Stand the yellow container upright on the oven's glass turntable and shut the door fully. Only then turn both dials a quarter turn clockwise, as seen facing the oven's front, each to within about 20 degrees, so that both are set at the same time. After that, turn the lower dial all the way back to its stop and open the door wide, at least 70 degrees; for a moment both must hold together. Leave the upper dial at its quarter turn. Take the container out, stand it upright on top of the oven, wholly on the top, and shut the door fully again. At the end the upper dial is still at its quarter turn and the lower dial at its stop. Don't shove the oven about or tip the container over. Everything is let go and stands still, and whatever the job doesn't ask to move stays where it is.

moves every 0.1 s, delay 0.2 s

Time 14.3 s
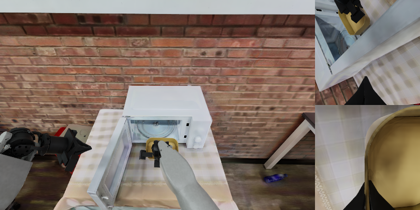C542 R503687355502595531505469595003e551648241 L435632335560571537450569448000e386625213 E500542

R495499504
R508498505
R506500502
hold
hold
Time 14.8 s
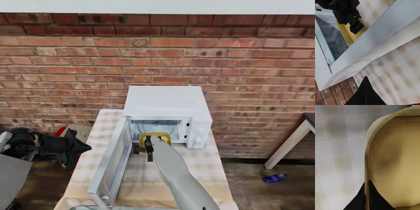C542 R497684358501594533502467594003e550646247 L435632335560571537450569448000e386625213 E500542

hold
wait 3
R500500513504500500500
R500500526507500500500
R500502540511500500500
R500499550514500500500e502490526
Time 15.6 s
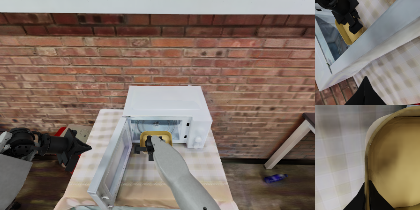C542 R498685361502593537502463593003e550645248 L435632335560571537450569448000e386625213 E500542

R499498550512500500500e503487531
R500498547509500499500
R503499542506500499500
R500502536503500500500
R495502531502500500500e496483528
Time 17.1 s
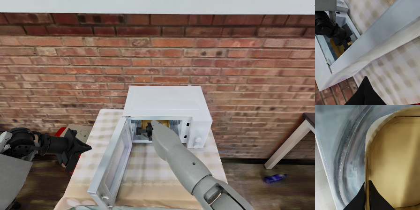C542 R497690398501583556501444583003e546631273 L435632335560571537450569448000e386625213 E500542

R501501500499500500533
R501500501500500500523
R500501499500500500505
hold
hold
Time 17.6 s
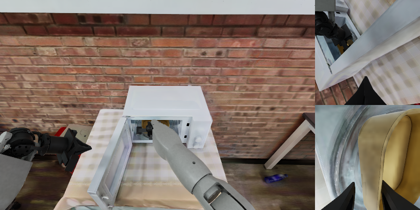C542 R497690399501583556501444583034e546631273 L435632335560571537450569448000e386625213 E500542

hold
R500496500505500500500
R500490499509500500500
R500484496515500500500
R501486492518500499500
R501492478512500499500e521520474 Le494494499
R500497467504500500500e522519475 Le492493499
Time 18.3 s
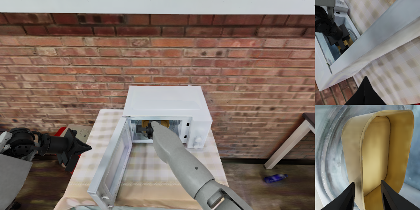C542 R497682401501572569502431572035e549634269 L435632335560571537450569448000e386625213 E500542

R503498461
R505497459 L498499500
R510499447502500500500
R514501437504500500500
R534504439509498493500e537524435 L502513499
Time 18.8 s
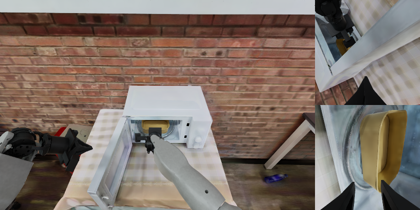C542 R498678383501565576501424565035e561644252 L435632335560571536450569448000e385625212 E500542

R549507446513496487500e544519433 L505526499e503503493
R561507461516494482500e551511443 L509542496e508507489
R568505473518493478500e559504454 L514551493498502499500
R572506482518492476500e560497464 L521536493
R570507486516493476500 L529517493
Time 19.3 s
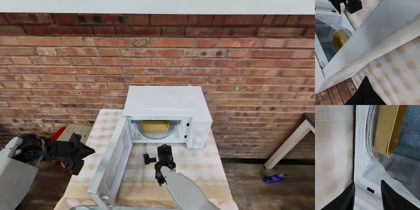C542 R517678361507546589480414546035e580650230 L437644335559572537449569449000e387626210 E500542

R567503489516493477500 L540502493501494499500e516513492
R563501490517493478500 L548499492501489499500e524518488
R561502489517493479500e540488474 L561499492500486498500
R560504489515494479500e533489474 L569501494500485497500
R546513486509496484500 L569498503501485497500
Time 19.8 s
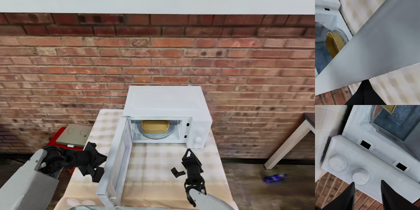C542 R548674358506511599442419512035e605646218 L454650333552572545456568441000e398634208 E500542

R528510488507496488500 L565496510501485498500
R515503495504498494500 L559493522501484498500
R504501498e492504490 L558491527502484498500
R498498500e485507489 L556492534502483497500
R496499500 L553493539501483497500
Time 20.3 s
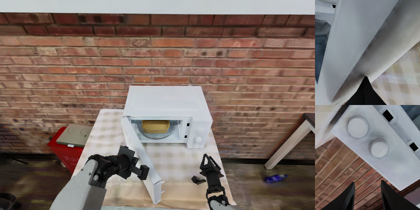C542 R563679354502501600428431502035e614643212 L481652336539573556472567432000e420646211 E500542

R493505495 L547494545501483498500
R496503497 L544493550501484499500
Re489505493 L536494548501485499500
R502499501e488505492 L529494546501486498500
L522495540501489498500
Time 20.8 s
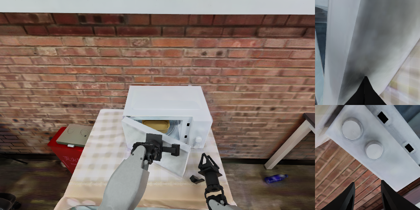C542 R562678354502500600428430501035e611644210 L503651355521572566493568427000e447651228 E500542

R494503497 L518496537501490499500
L512496530501492500500
R502499502 L510497524500494500500e511493523
R502498502e490504494 L507498519500496500500e505493520
Re489504493 L505497518501496500500
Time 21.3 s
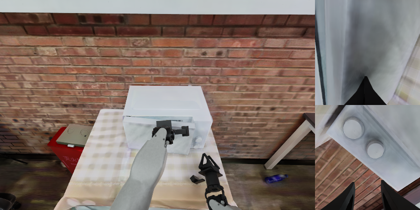C542 R562678354502500600429430502035e608645208 L510651372509572569508568428000e462649242 E500542

R499502498 L502498514501497500500
R497503498 L502499511
L503498506
R502498502 L502498504e497498505
R501499501 L501497504e496499504
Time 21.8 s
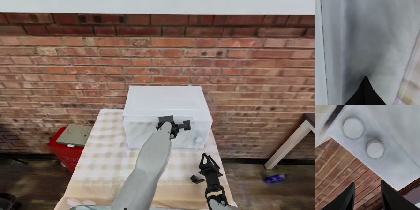C542 R562678354502500600428430501035e606646206 L512651378506573569511568427000e465647248 E500542

L500497505
L502496505
L502496505
L502496505
L501496505
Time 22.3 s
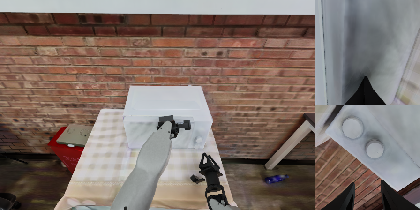C542 R562678354502500600428430502035e605646207 L512651378506573568512567427000e464647248 E500542

L501496505
L501496505
L501496505
L501496505
L501496505
R497500511500500500524 L501495498
R493500523500500500524 L501494491
R488500537500500501514 L500495486502500500500
R484493550 L500496483
R487492546 L500502488
R491493536 L500504494
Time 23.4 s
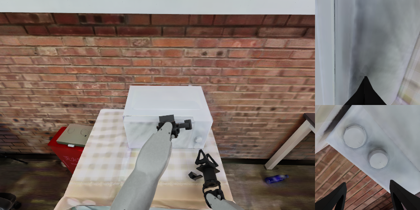C542 R560680365502501600428430502057e601648214 L512647375506570571512570430000e463647247 E500542

R497497524 L500502498
R500503517
R501503510
R500500505
hold
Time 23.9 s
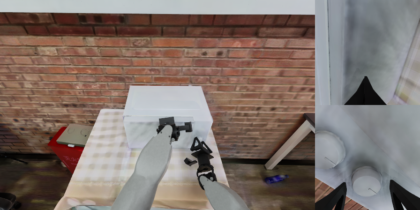C542 R557678377502500600429430501057e595649225 L512648374506571570512569429000e463648245 E500542

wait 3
R499500501500500500495
R500500500500500500495
R500500500500500500491
R500500500500500500491
R500501500500500500491
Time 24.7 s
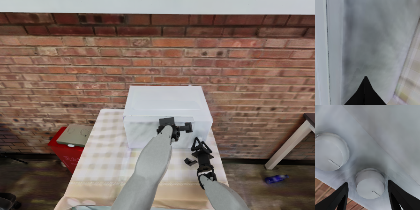C542 R558678377502500600428430501051e595649225 L512648374506571570512569429000e463648245 E500542

R500501500500500500491
R500500500500500500491
R501500500499500500491
R501501500499500500495
R501502500499500500495
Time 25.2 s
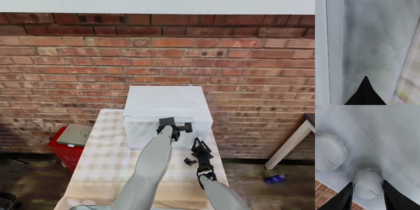C542 R557678377501499600428430501040e595649225 L512648374506571570512569429000e463648245 E500542

R500502500500500507495
R500501500500500515506
R499501500500500526500
R498501499500500532500
R498502499500500536500
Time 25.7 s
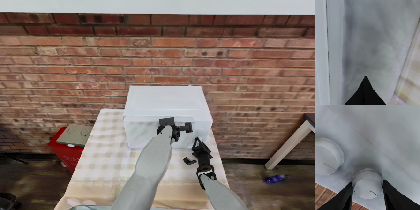C542 R557678377501500600444417500040e591650224 L512648374506571570512569429000e463648245 E500542

R498501499500500538500
R498502499500500538500
R497501499500500538500
R497501499500501538500
R497501499500501538500
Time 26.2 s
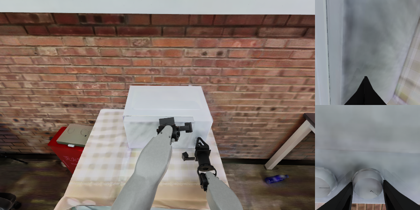C542 R558679377501500600507400500040e578653219 L512648374506571570512569429000e463648245 E500542

R497501499500500537500
R497501499500500535500
R497501499500500527500
R497501499500500519500e492500499
R499501500500500509500e501500500
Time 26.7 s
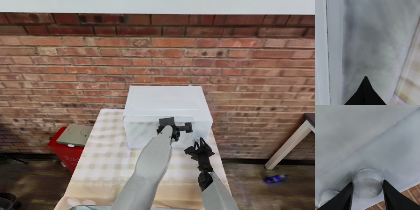C542 R557679377502500600560420499040e566653217 L512648374506571570512569429000e463648245 E500542

R499500500
hold
hold
hold
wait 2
R499501493500500500519
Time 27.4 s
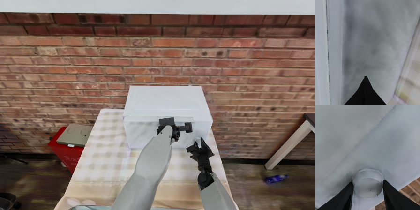C542 R557679377503500600571429498040e564653216 L512648374506571570512569429000e463648245 E500542

R499500485500500500519
R500506481496504500513
R503516478492508500500
R502526485487514501500e486500491
R498530492484517501500e480499502
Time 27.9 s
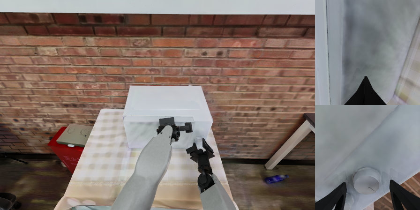C542 R557679373505503600570428499058e563654214 L512648374506571570512569429000e463648245 E500542

R497526498485516501500
R500519504488515501500
R502511511492511501500
R502507517496507501500e502499524
R502500519499503500500e513500524
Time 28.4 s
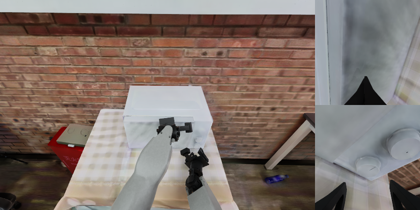C542 R556694369527529592570429501058e555653214 L512648374506571570512569429000e463648245 E500542

R509498520
R512497512
R506499504
R504499500
R504500499
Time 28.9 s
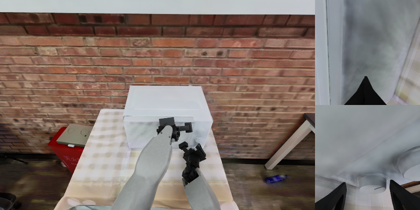C542 R556695376530531590570429501058e556652223 L512648374506571570512569429000e463648245 E500542

R503501499
R502501499
hold
hold
hold
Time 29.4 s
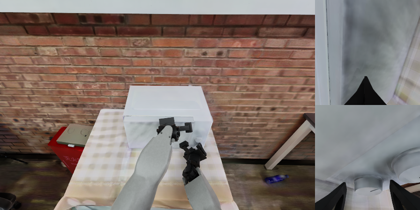C542 R556694376531530590570429500058e556652223 L512648374506571570512569429000e463648245 E500542

R501500500500500500495
R501500500500500500495
R500500500500500500491
R500500500500500500491
R500500500500500500491
R500500500500500500491
R500500500500500500491
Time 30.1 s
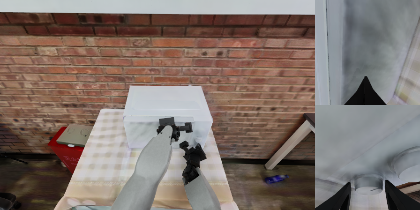C542 R556694376531530590570429500044e556652223 L512648374506571570512569429000e463648245 E500542

R500501500500500500491
R500501500500500500495
R500500500500500500495
R500500501500500507495
R500500501500500513506
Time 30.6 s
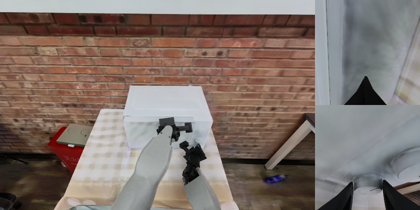C542 R557694376531530590570428499039e556652223 L512648374506571570512569429000e463648245 E500542

R500500500500500523500
R500499500501500528500e505501495
R500500500501500531500e507501495
R500500500501499531500
R499500501501499532500
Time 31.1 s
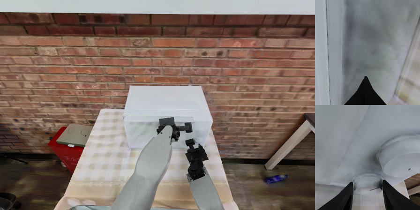C542 R557694376521538590590456498039e554652221 L512648374506571570512569429000e463648245 E500542

R499501499499500532500
R499502499499500532500e505501499
R499502500500500532500e510501500
R499501500501499531500
R498502500500499531500
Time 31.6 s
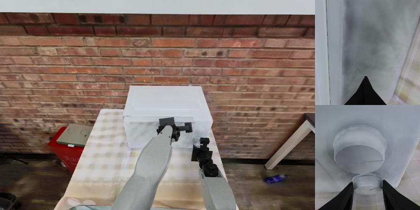C542 R557694376494542591598518498038e554652220 L512648374506571570512569429000e463648245 E500542

R497502500500500531500e501500504
R497501501500500530500e506500504
R498502500500499522500
R498503499499499516506
R496502501499500508500
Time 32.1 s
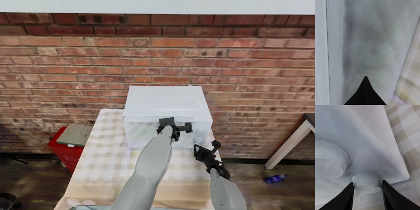C542 R557694376476533591578562499038e556653221 L512648374506571570512569429000e463648245 E500542

R497502501499500503500e507501500
R498501500e509501499
R497502500
R499502500
hold
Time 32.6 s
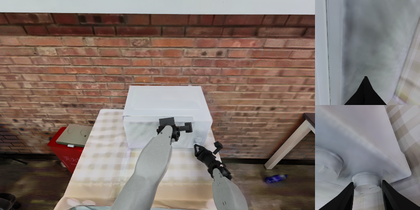C542 R556694376472530591571570499037e557653221 L512648374506571570512569429000e463648245 E500542

R498502500
R499502499
R499502499
R500502500
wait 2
R500502499
R500502499
R499502499500500494500 L500487500
R500501500500500489500 L500475500
R500501500499500480500 L501467509
R500501500499500475500e522502495 L501464520
R501501499499500472500e525502496 L500478527
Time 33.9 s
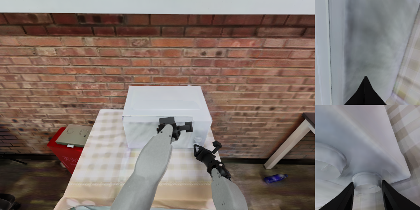C542 R556694376475533591578562499037e559653221 L513645372506572569512568428000e463648246 E500542

R501502499499499471500 L499494530
R504502499499500470500 L501509519
R503502499499501471500 L503514507 B501501506
R503502499499501472500 L504513500 B501501506
R503502500499500471500 L503511499
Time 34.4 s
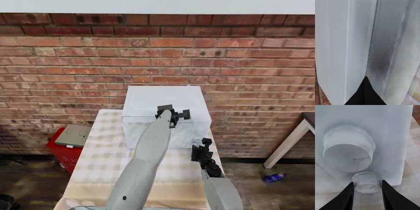C542 R555694376497542591599511498037e566653220 L511639383505571571512570430000e464644255 E500542

R502502500499500471500 L502510499
R502502500499499472500 L502508500
R502502500499499472500 L502505500e496500502
R502502501499500472500 L502505499e496499503
R502502501499500473500 L502503499
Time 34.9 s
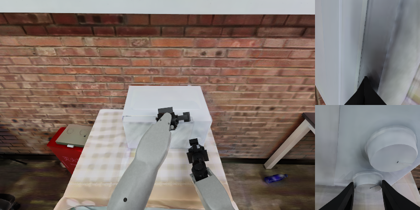C542 R556694376519538591591458498037e571653223 L511642384505570572512571430000e464644254 E500542

R503501501499500475500 L501503499
R503501501499500481500 L501503500
R503501502499500487500 L501503500
R502500502499500494500 L501503500
R503502500 L500502500
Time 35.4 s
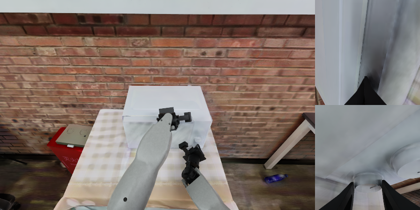C542 R556694376532528590569428498037e573652227 L512642383506570571512571430000e464644254 E500542

R502502500499500501506 L500502499
R502502500
R502502500
R501502500
R501502500
R501502500
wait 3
